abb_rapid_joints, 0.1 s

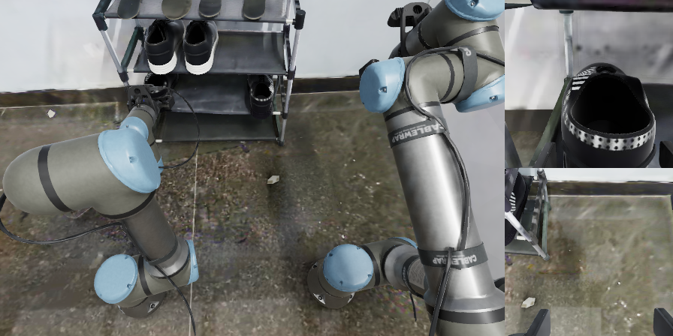R joints -81 -61 -95 -87 87 6, 381 -395 506, 47 1 -88, 3 -100 1, 88. L joints -75 -98 -133 27 79 5, 617 274 272, 93 3 -37, 3 -100 0, 88. Camera -183 -45 993, 55 -2 -84, -4 -100 0
T_ROB_R: MoveAbsJ [-81.4,-61.0,-95.1,-87.5,87.3,5.8], vmax, fine, tool0;
T_ROB_R: g_MoveTo 87.6;
T_ROB_L: MoveAbsJ [-75.4,-98.4,-132.6,27.2,79.2,4.9], vmax, fine, tool0;
T_ROB_L: g_MoveTo 87.5;

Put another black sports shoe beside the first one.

T_ROB_L: MoveAbsJ [-74.8,-95.5,-134.0,25.6,78.6,5.2], vmax, fine, tool0;
T_ROB_L: g_MoveTo 87.6;
